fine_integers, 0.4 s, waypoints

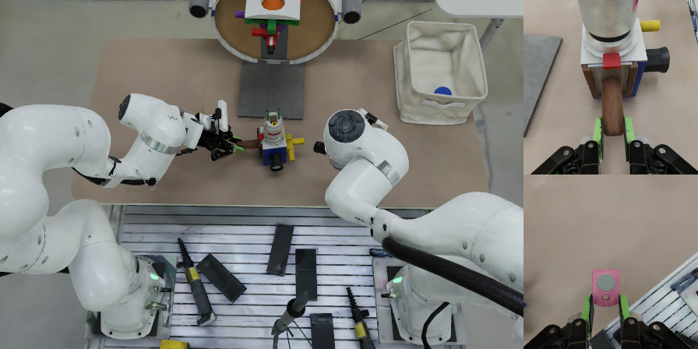R 261 -175 122, 23 -17 -96, -63 -78 -1, 29. L 351 109 70, 8 -74 -67, -99 -10 -1, 24. Camera -245 18 1165, 42 2 -91, 2 -100 -1
26110,-17514,12197,28540,-10046,4200,2921,35061,10919,6999,18243,-16476,8246,2419

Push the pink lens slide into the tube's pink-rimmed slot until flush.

26231,-8503,14511,30671,-3466,4489,0,35068,10913,7002,18243,-16477,8247,0
